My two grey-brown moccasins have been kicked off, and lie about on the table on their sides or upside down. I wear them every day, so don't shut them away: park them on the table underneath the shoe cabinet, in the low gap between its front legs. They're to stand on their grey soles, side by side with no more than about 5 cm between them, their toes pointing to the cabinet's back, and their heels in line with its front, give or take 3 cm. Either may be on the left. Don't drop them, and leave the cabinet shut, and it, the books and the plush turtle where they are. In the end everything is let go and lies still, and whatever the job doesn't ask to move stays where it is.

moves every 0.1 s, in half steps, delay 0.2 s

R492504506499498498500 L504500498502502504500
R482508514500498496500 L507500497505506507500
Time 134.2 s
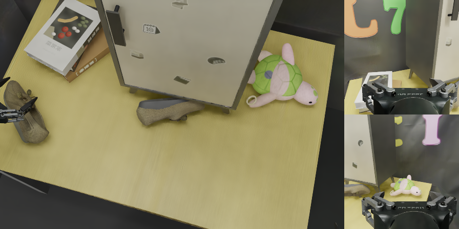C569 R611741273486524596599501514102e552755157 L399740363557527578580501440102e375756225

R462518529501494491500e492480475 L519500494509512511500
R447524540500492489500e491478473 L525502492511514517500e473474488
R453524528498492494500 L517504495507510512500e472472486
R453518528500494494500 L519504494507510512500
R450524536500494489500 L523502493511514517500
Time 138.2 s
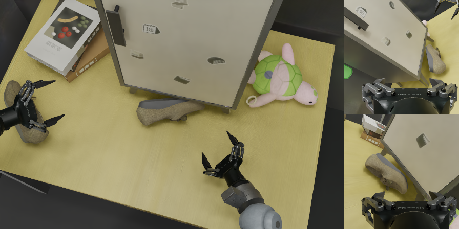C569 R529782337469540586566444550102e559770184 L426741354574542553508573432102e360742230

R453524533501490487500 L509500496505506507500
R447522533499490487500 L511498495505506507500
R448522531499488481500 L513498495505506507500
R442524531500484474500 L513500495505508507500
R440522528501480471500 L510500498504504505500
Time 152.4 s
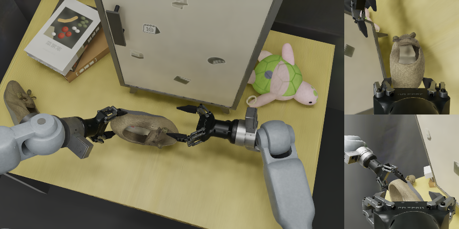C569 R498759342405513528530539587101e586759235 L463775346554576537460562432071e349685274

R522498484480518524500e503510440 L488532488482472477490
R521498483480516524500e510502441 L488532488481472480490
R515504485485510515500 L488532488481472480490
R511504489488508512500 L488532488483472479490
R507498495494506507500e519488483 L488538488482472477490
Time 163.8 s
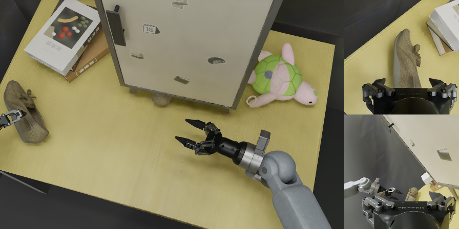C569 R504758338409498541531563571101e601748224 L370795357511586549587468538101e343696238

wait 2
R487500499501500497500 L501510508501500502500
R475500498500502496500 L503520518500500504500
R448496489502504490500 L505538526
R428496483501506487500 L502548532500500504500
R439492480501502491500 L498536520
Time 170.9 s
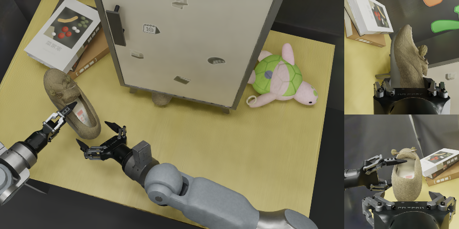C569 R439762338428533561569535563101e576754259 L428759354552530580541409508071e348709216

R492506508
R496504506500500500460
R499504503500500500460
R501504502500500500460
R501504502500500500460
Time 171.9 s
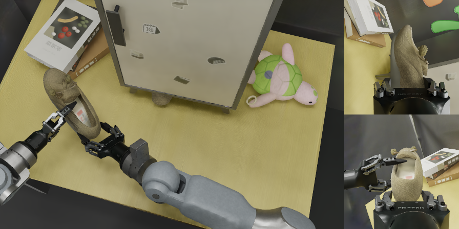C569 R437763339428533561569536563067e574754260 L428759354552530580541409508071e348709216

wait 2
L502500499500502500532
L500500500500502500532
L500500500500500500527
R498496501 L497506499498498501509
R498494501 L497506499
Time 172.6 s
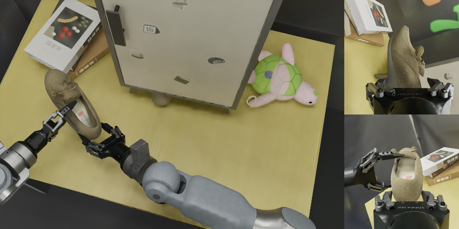C569 R438764339428533561569535563067e575754260 L428758354552530580541409507100e348709216

R498494501
R498496501
R498496501
L486494482
L476488463
R507504497499502498490 L468478450
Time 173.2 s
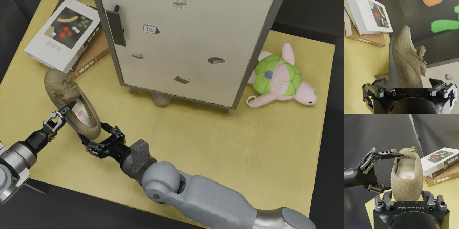C569 R437764339428533561569535563067e575754260 L427759353552531580541409508101e350708213

R515508494498504496490 L466474445
R516508491 L469476452
R534518483498504494490 L474480459
R556530479495508489490 L477480462
R545526479496506491490 L482486473
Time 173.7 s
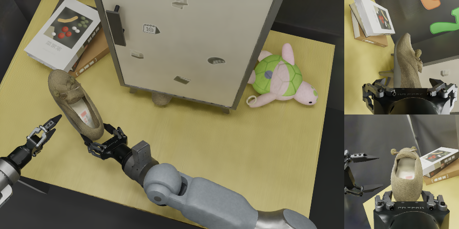C569 R440765339430534563571535561067e576754258 L420755341552531580541409508101e355703199

R540524477497504493490 L493494490
R552530474498506490490
R564536473496508486490
R536522478497504493490
R537520480497504493490
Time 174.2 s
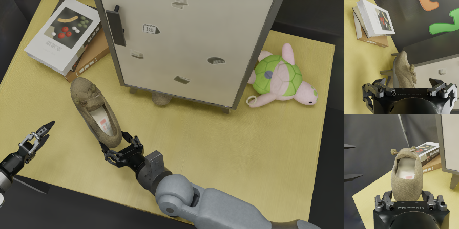C569 R454772334438542566578530555067e584753252 L417753337552531580541409508101e358700193

R551528476496508491490
R564536471496510486490
R536522478497504493490
R537520480497504493490
R552528478498506490490
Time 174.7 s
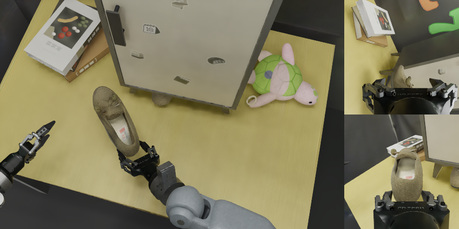C569 R466778329446549569584525549067e591751244 L417753337552531580541409508101e358700193

R564536473496508486490
R538524482497506493490
R539520486497506493490
R554526484495506489490e526480480
R568536480495508487490e532474473
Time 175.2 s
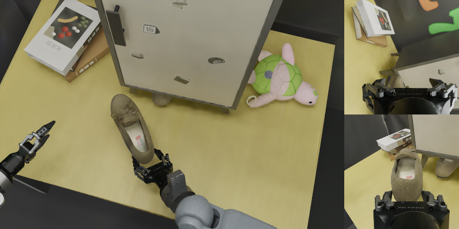C569 R478784326454554571588519543067e597749237 L417753337552531580541409508101e358700193

R540520487499504492490
R542520491499506492490
R554526490498508490490
R569534488496508486490
R542522491496504491490
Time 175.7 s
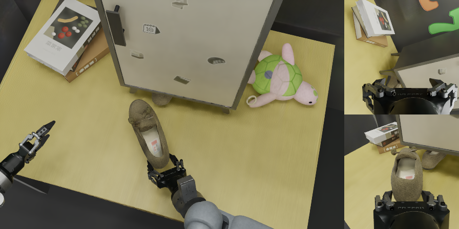C569 R492790323464559572592512537067e602745232 L417753337552531580541409508101e358700193

R542522491496506491490
R555528492498508490490
R570534490496510486490
R567538504497514488490
R562540519498516490490
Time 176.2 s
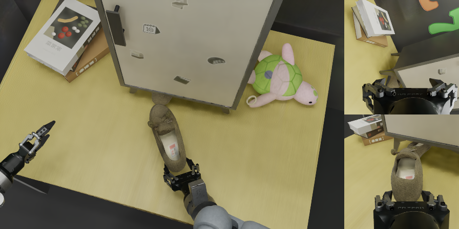C569 R505796322474563573595505530067e605742228 L417753337552531580541409508101e358700193

R546532517499512492490
R531524537502516495490
R520524557506522498490
R517524556506520498490
R513524557506518498490
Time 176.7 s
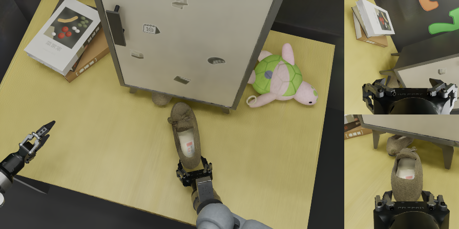C569 R514803328487564576598500518067e604744228 L417753337552531580541409508101e358700193

R513522566506520500490
R511522571506522500490e444550521
R511522571506522498490e439550521
R507522569504520498490
R506518571504518500490
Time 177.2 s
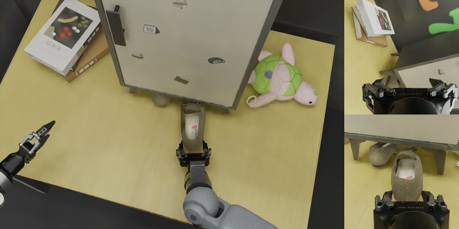C569 R517808344501560580600499500067e593753235 L417753337552531580541409508101e358700193

R507514573506516500490
R506510576506516498490
R506510576503516497490e437524535
R504508576504514498490e437520535
R507514573504514498490
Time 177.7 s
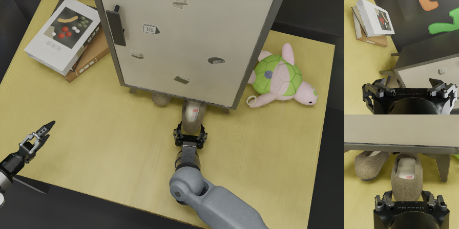C569 R517811362513556582599500485067e579760244 L417753337552531580541409508101e358700193

R509512557503510497490
R509506553501506497490
R512508549501504497490
R512506538
R512506523
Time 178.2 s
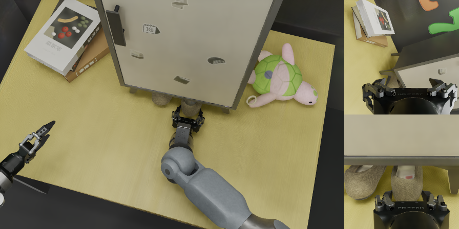C569 R517814377519554582597500477067e568763252 L417753337552531580541409508101e358700193

R508504509499502498521
R508504503499502498521
R506504500499500498519
R504502500500500500507
R506502500
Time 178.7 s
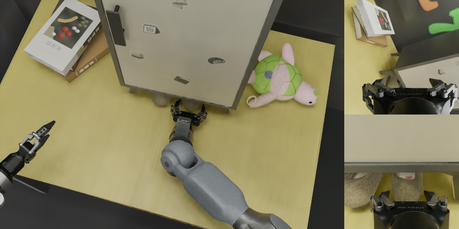C569 R518814381521554582597499476085e566762255 L417753337552531580541409508101e358700193

R506502498
R504502498
hold
R494482476500494500500
R487464453500486500500
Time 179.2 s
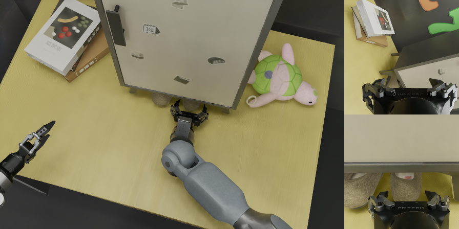C569 R518814381521554582597500476086e567762254 L417753337552531580541409508101e358700193

R487472460500488500500
R487472460500488500500
R489466455498488501500
R493466453498488501500
R490472467500490500500
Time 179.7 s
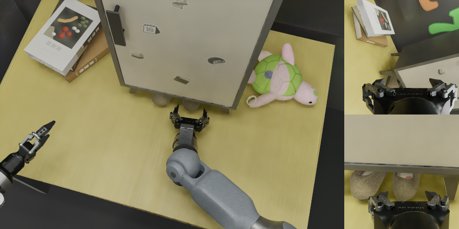C569 R517807373514554583599499484086e574761250 L417753337552531580541409508101e358700193

R495480472500494500515
R495484474500494500515
R497486477500494500511
R497488482
R496492484
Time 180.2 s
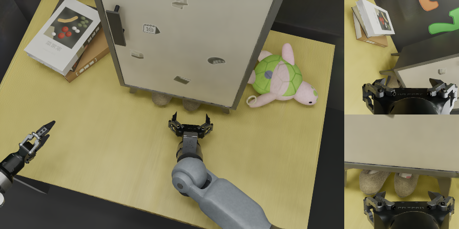C569 R517800365508554584600499491100e581759245 L417753337552531580541409508101e358700193

R498496486498496501500
R499496487
R501494491
R499492492500498500500
R501494491
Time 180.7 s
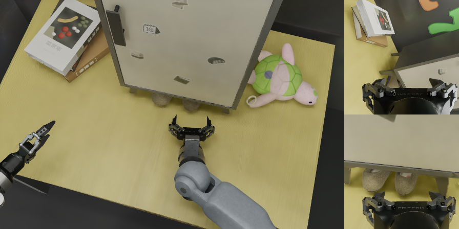C569 R516798362506554584600499493100e584758243 L417753337552531580541409508101e358700193

R500498494
R498500496
hold
hold
hold
